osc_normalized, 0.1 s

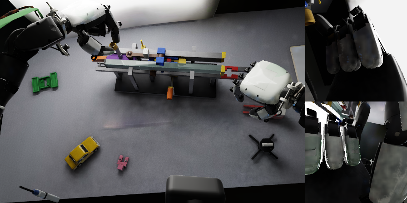R 344 -139 167, -45 54 -72, -73 -68 -6, 29, tips 48 101 69, 50 47 74, 23 76 8, 36 74 -7, 49 74 -22. L 470 217 244, -27 -77 -57, 95 -32 -1, 17, tips 27 -100 62, 26 -56 65, 13 -81 2, 28 -79 -10, 44 -78 -23. Camera 142 22 852, 28 12 -95, 7 -99 -11

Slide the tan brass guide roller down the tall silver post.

[0.000, 0.000, 0.000, 0.000, 0.000, 0.000, 0.25, 0.000, 0.000, 0.000, 0.000, 0.000, 0.000, 0.000, 0.000, 0.000, 0.000, 0.000, 0.000, 0.000, 0.000, 0.000, 0.016, 0.006, -0.005, 0.007, 0.009, -0.008, 1.00, 0.000, 0.000, 0.000, 0.000, 0.000, 0.000, 0.000, 0.000, 0.000, 0.000, 0.000, 0.000, 0.000, 0.000, 0.000]
